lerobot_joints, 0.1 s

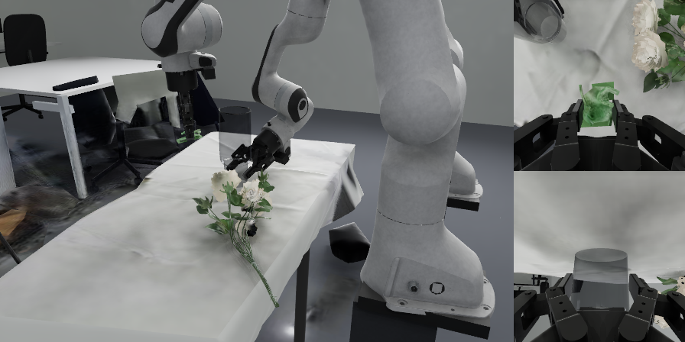R joints 0 36 -9 -131 100 117 -29, 511 -162 37, 36 79 -49, -91 42 0, 66. L joints -4 22 -18 -110 3 127 77, 565 21 204, -7 -5 -100, -57 82 0, 33. Camera -31 1012 526, 36 -87 -35, -92 -38 1
{"right_j1.pos": 0.0, "right_j2.pos": 35.9, "right_j3.pos": -9.1, "right_j4.pos": -131.4, "right_j5.pos": 100.4, "right_j6.pos": 117.0, "right_j7.pos": -29.1, "right_grip.pos": 77, "left_j1.pos": -3.8, "left_j2.pos": 21.5, "left_j3.pos": -18.4, "left_j4.pos": -109.7, "left_j5.pos": 3.5, "left_j6.pos": 127.3, "left_j7.pos": 77.0, "left_grip.pos": 39}

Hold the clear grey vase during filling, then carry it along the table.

{"right_j1.pos": 0.0, "right_j2.pos": 35.9, "right_j3.pos": -9.1, "right_j4.pos": -131.3, "right_j5.pos": 100.3, "right_j6.pos": 117.0, "right_j7.pos": -29.0, "right_grip.pos": 30, "left_j1.pos": -3.8, "left_j2.pos": 22.3, "left_j3.pos": -18.2, "left_j4.pos": -108.1, "left_j5.pos": 3.6, "left_j6.pos": 126.4, "left_j7.pos": 76.8, "left_grip.pos": 0}
